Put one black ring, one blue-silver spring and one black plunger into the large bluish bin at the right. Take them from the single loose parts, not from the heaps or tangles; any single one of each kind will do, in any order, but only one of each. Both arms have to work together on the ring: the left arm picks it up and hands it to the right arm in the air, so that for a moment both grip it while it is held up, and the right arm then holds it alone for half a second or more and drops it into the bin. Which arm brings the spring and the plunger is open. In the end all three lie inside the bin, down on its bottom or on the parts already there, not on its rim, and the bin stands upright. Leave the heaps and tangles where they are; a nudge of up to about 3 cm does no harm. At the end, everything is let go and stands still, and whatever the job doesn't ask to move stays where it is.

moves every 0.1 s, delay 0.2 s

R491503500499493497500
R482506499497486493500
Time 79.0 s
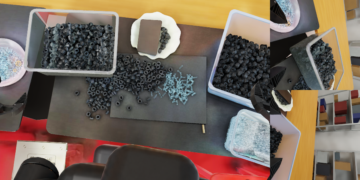C580 R598691294487527595599502513094e577713173 L406723296542555572586501449095e420705179

R479510498496483492492
R478510499496483492492e539477487
R479510499496483492489e539476491
R479510498496483491492
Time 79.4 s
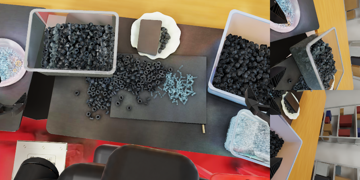C580 R590693294469533589593493535090e586708170 L406723296542555572586501449095e420705179

R479510498496483492491
R478510498496482492494
R479509499497483492492
R479509499497483492494
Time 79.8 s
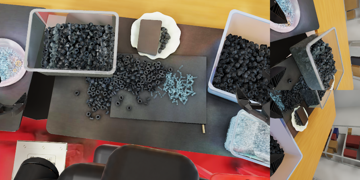C580 R581697294452543577580485558079e601700170 L406723296542555572586501449095e420705179

R478509499496483492491
R479508499496483492494
R478508499497482492491
R479508499497483492494
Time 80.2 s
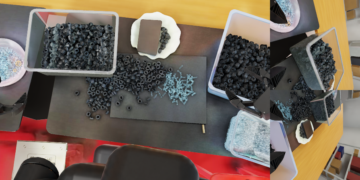C580 R572700294441553561562481576071e613692177 L406723296542555572586501449095e420705179

R480508499497483492492
R480508499497483492494
R481508499497483491492
R482507499497482491494
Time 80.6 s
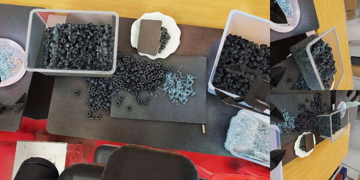C580 R564703294434562543539479590062e623683187 L406723296542555572586501449095e420705179

R483507499496482492491
R484508499496483492494
R485507499497483492491
R485507500497483492494
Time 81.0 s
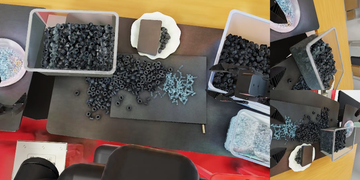C580 R557706293433570524515481597055e630674200 L406723296542555572586501449095e420705179

R479509501497483492495
R471511500497483492500
R469512499497483493500
R472512500498483493500
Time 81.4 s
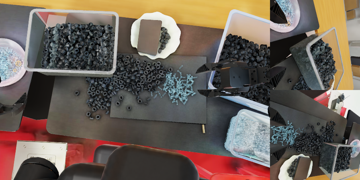C580 R548711292440580502486487598047e628675218 L406723296542555572586501449095e420705179

R482508501499490496500
R486507500498491496500
R488509499498489495500e490497524
R485508499498489496500e490494525
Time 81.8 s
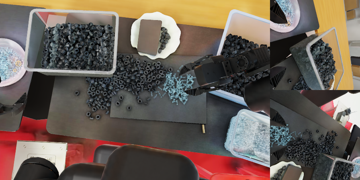C580 R541715293448584489468492594047e622680231 L406723296542555572586501449095e420705179

R493505501499494497500
R493504501499495497500
R494504500499495497500
R492504500499494498500e497491513
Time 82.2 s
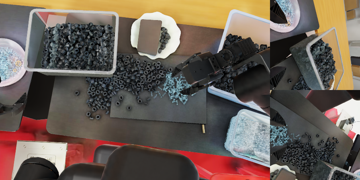C580 R537717293453587482457496590047e619679238 L406723296542555572586501449095e420705179

R494504500499495498500e499487512
R497504501500496497500
R496504500500496498500
R494503500499495498500
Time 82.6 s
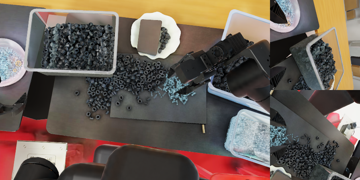C580 R534719292458588477451499587047e617677243 L406723296542555572586501449095e420705179

R496502500499497499500e498490509
R498501501e502489505
R502501501
hold
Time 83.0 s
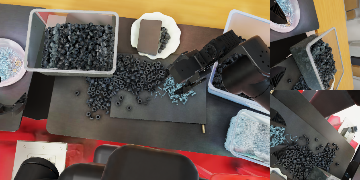C580 R532719292460588475447500585047e616676246 L406723296542555572586501449095e420705179

hold
hold
R481526492e490512503
R444570473e471535506
R432580456e464543505
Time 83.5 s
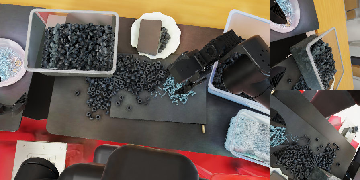C580 R530723293459589477449498586047e614678246 L406723296542555572586501449095e420705179

R461544465497497500500e479525502
R491510491
hold
hold
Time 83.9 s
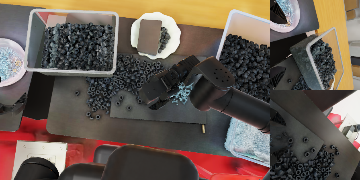C580 R513743283460588475447500585047e607687248 L406723296542555572586501449095e420705179

hold
R501505501500496500470
R501510502500492500470
R502513503500491500477
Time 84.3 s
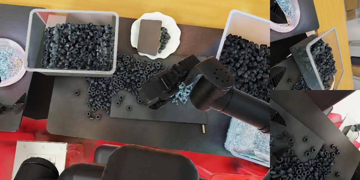C580 R513743283460588475446500584044e607687248 L406723296542555572586501449095e420705179

R502513502500491500491
R502510501500495499500
R501506501
R500504500
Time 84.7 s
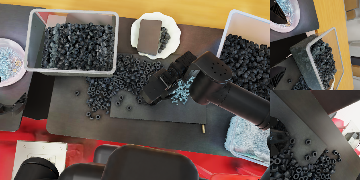C580 R514748284463588470436500577018e605687249 L406723296542555572586501449095e420705179

R500504500
R499503499
R499502498
R499501498499499500489
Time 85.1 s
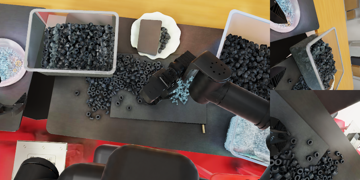C580 R514749284464588470436500577017e604687250 L406723296542555572586501449095e420705179

R499501498499499500489
R500502499500500500492
hold
hold
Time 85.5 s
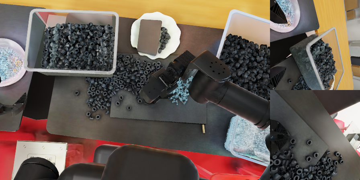C580 R514749284464588470436500577008e604687250 L406723296542555572586501449095e420705179

R501502499
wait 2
R501486499
R501471499
R499475503
R498489504
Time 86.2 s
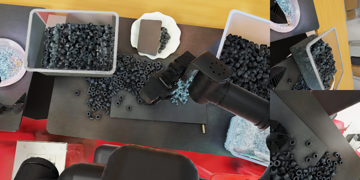C580 R514745283464588469436501577008e605686250 L406723296542555572586501449095e420705179

R500498501
R500498501
R500498501
R500498501
R500498501
R500498501
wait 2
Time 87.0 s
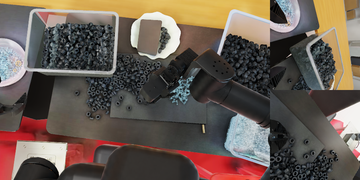C580 R514742284464588470436500577008e606684251 L406723296542555572586501449095e420705179

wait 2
R508479503500502500500
R517458506500505500500
R521447511502507500500
R520448509502507499500
R525451510501507499500e521469497
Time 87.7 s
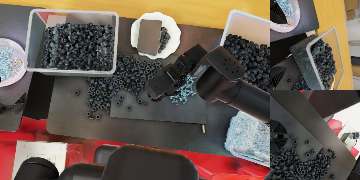C580 R520729285463588471441501580008e610679250 L406723296542555572586501449095e420705179

R531454513501507500500e523466494
R534468516502507499500
R532479513502505499500
R531484511501504499500
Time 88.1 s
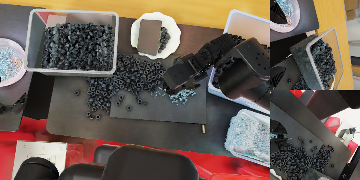C580 R532711289461589476449500586008e618669247 L406723296542555572586501449095e420705179

R519490508500503500500
R520495509500503500500e511485491
R528497510500504500500e513482487
R537496515501505499500
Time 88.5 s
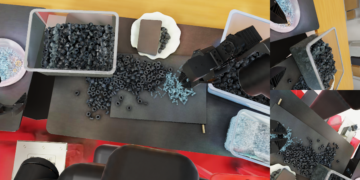C580 R540707291460589478452500587008e623665243 L406723296542555572586501449095e420705179

R522499508500503499500
R522500508500503499500
R528500510500503500500
R536501514500505500500
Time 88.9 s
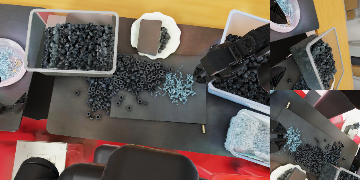C580 R552706295460590480455500590008e627659237 L406723296542555572586501449095e420705179

R522502508500503500500e506491492
R522501508500503499500e505490493
R529501510500503499500
R537501513500505499500
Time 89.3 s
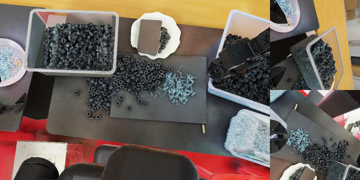C580 R563706298460590482459500591008e629657233 L406723296542555572586501449095e420705179

R523501508500503500500
R521507508500503500500
R527512509500504500500
R535515511500505499500
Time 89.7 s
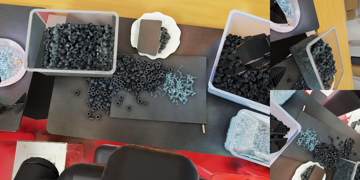C580 R573706302459590484463500593008e630656231 L406723296542555572586501449095e420705179

R526524508500504499500
R518533506499503500500e500502500
R514537503499502500500e499503502
R512537503499502499500
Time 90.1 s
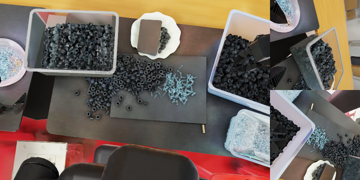C580 R584715305459590487468499595008e630657230 L406723296542555572586501449095e420705179

R506537502499502499500
R504536500
R503525499
R501518499
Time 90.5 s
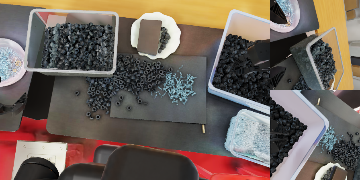C580 R588728306459590488470500595008e630659231 L406723296542555572586501449095e420705179

R499516500
R499512499500500500523
R499506499500501500523
R500502500500500500518
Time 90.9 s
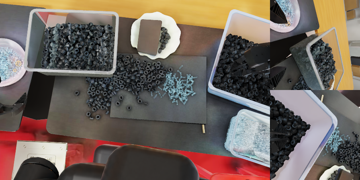C580 R588734306459590487470500596010e629661232 L406723296542555572586501449095e420705179

R501502500500500500507
R500501500
hold
hold
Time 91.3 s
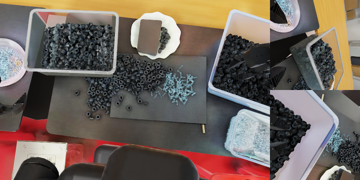C580 R588734306459590488471500596029e629661231 L406723296542555572586501449095e420705179

hold
R500486500500500500507
R500471500500500500507
R501475502501500500505
R500490502
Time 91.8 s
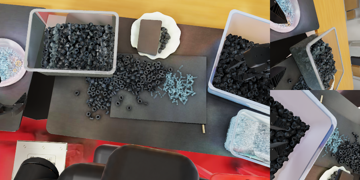C580 R588730306459590487471500596034e629661231 L406723296542555572586501449095e420705179

hold
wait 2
R496477498500497500500
R492455497500494500500
R479451496502491500500
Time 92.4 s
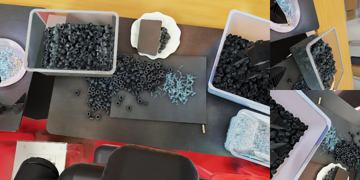C580 R587725305460590486469501595035e630658231 L406723296542555572586501449095e420705179

R468460491502490499500
R463477488501490499500
R462488489501491500500
R464496488500491500500
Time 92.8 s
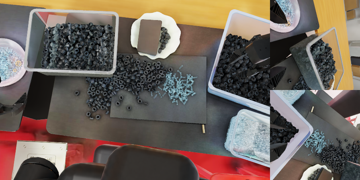C580 R577709303462591483458500591035e630655232 L406723296542555572586501449095e420705179

R464498488501491500505
R464499488501492499505e494494512
R464500487501492499500e493493514
R479499492500495499500
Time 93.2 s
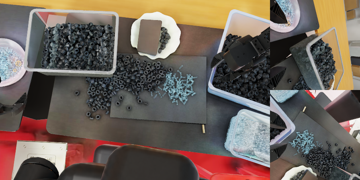C580 R562708298465591479448500585039e628655237 L406723296542555572586501449095e420705179

R479501492500495500500
R472502491500494500500
R463503487501491500500
R478501492501495500500
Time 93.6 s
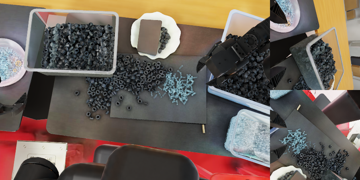C580 R552708295467591476441500581040e626654241 L406723296542555572586501449095e420705179

R480505493500494499500
R474510492500493499500e488497517
R466513488500491500500e484498521
R472518489501492499500
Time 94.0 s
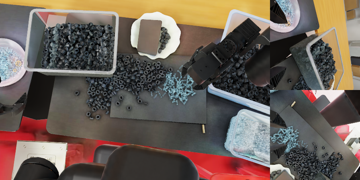C580 R541711292470592474434500575040e622655247 L406723296542555572586501449095e420705179

R474524490501494499500
R475527489499495500500
R479530491499495500500
R483533494500495500500
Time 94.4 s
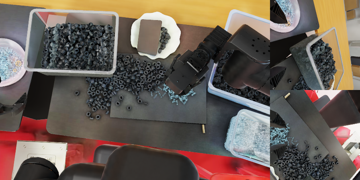C580 R531718289473592473428499569040e617657253 L406723296542555572586501449095e420705179

R487532494500495500500
R491521495499497500500
R493517496499498499500
R493516498500498500500
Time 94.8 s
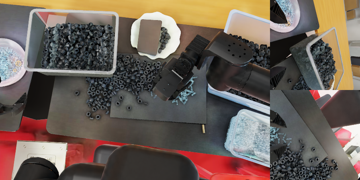C580 R524730287475592470423500564040e611662257 L406723296542555572586501449095e420705179

R493517496500497500500
R495514498
R495511498
R496509498
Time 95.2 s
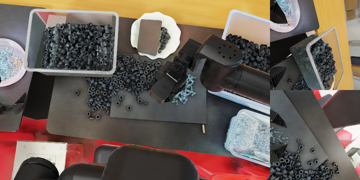C580 R522736286476592470422500562040e609665259 L406723296542555572586501449095e420705179

R496507498500498500500
R497506499
R497506499
R497507499
